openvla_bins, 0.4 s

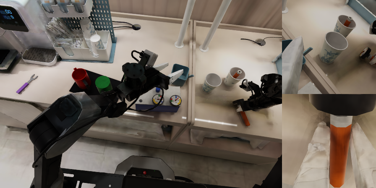R 484 75 797, -4 32 94, 98 -19 11, 17. L 111 -92 597, 81 -45 39, 58 46 -68, 70. Camera 762, 0 -45 -89

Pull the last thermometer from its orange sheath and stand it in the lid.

128 127 127 128 128 128 0 128 126 128 128 128 128 185
